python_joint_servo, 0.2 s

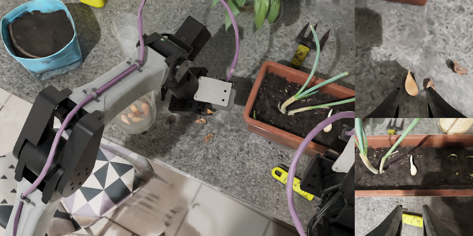R joints -18 47 42 -39 0 0, 253 -309 208, 69 -22 -69, -30 -95 0, 20. L joints -31 136 106 -50 25 65, 388 -84 40, -7 -45 -89, -99 14 1, 25. Camera 78 -56 854, 32 3 -95, 10 -99 0
right.servo_j([-0.312, 0.826, 0.733, -0.672, -0.006, 0.004])
right.gripper.move(0.020)
left.servo_j([-0.537, 2.367, 1.851, -0.867, 0.437, 1.131])
left.gripper.move(0.025)

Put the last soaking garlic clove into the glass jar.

left.servo_j([-0.539, 2.368, 1.855, -0.863, 0.436, 1.130])
